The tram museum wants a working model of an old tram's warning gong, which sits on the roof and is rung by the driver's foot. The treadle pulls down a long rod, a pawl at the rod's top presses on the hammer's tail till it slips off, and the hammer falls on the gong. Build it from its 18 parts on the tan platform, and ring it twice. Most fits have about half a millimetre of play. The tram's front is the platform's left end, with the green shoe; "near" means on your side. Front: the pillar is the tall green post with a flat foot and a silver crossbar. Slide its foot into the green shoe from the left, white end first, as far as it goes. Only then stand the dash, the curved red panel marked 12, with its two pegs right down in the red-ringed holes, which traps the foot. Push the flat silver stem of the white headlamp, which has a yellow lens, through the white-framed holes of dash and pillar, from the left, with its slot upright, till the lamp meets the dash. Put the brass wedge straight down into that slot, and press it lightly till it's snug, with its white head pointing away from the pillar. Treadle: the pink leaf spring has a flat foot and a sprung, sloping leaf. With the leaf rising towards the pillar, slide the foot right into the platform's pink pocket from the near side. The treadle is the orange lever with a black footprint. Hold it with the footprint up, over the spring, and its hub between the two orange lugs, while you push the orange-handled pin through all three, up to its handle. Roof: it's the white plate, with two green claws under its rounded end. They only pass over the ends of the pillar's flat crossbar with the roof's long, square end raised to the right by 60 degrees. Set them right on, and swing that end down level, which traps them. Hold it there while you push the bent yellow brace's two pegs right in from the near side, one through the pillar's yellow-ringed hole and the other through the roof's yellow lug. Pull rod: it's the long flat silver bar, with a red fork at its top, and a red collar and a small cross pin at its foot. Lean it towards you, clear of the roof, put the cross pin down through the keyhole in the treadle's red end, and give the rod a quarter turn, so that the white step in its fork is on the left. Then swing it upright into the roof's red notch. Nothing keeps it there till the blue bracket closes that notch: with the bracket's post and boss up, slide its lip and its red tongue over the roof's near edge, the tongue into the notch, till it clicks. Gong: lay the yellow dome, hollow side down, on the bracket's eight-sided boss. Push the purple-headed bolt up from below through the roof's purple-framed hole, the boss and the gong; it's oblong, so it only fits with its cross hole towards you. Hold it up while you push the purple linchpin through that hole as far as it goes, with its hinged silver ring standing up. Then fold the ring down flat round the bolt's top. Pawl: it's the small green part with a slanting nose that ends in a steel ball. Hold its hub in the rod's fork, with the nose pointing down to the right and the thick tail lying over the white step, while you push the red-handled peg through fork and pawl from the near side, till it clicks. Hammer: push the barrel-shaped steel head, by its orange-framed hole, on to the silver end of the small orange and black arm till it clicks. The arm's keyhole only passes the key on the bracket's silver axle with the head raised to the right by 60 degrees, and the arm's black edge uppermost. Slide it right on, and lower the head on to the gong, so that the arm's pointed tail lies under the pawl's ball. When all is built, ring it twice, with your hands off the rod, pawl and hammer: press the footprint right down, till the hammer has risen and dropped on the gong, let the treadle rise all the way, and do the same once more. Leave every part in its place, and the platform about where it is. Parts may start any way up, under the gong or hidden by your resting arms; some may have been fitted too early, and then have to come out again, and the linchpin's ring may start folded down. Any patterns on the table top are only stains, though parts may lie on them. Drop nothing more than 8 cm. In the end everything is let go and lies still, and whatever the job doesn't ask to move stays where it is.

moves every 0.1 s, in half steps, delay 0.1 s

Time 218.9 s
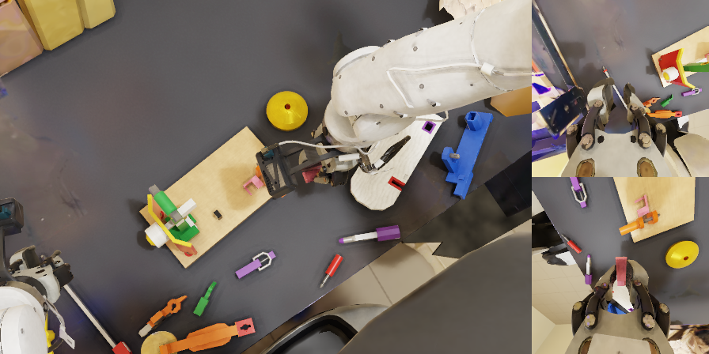C575 R521727308477596484466508594016e573599305 L423708275488587548597500524015e418630169

R446488469493478522490e514518515
R433490470489476524490
R428492479489476524490
R429496485491478526490
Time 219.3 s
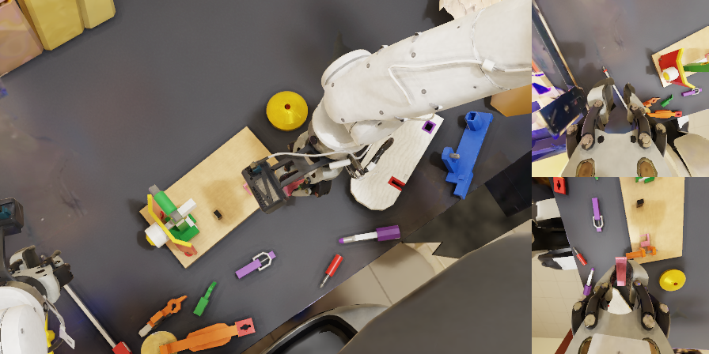C575 R508725303465590473449506586016e574603307 L423708275488587548597500524015e418630169

R432500484491478526490
R445520486492482521490
R457536490494486515490
R477530490497492508490
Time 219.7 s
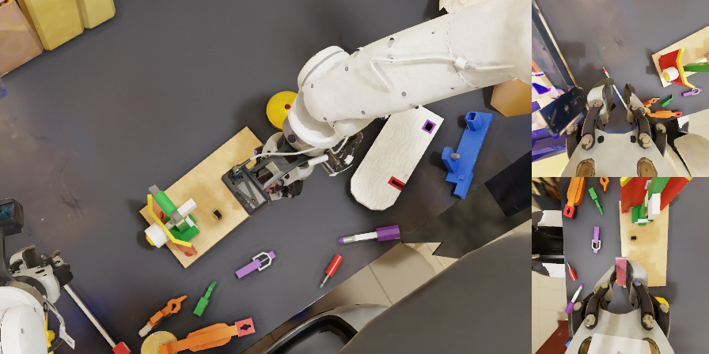C575 R497728300456582463437501578016e571611310 L423708275488587548597500524015e418630169

R489528494
R493530500
R497532498500498500490
R497526498
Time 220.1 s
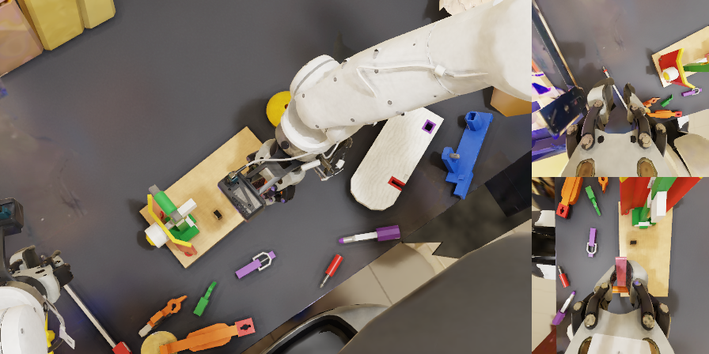C575 R495732300455581462436501577016e569617311 L423708275488587548597500524015e418630169

R498520499
R498516499499498502490
R497516498
R498516499
